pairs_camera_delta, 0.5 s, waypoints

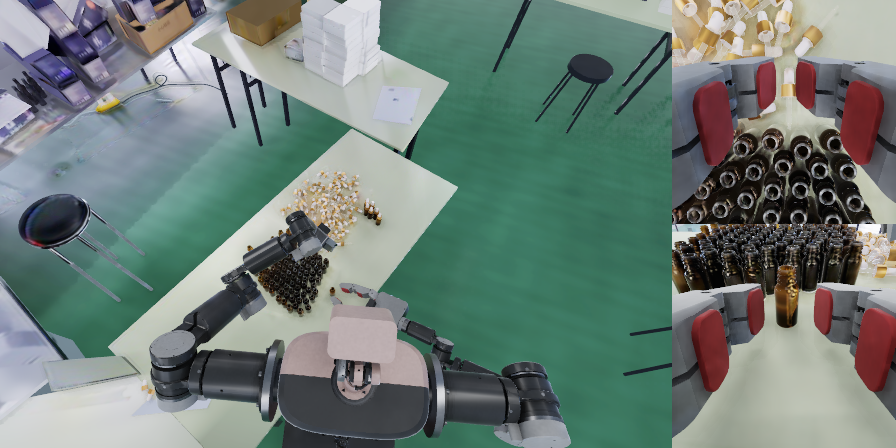R 7 265 1314, -81 -28 52, 54 -71 46, 49. L -32 73 1393, 20 21 96, 71 64 -29, 23. Camera 1300, 1 -51 -86

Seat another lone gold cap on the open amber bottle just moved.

R: position x=-16 y=-1 z=+14 rotation rx=-0.1 ry=-0.2 rz=+0.2 grip=-1 | L: position x=+5 y=+23 z=+41 rotation rx=-0.4 ry=-0.2 rz=-0.5 grip=+10
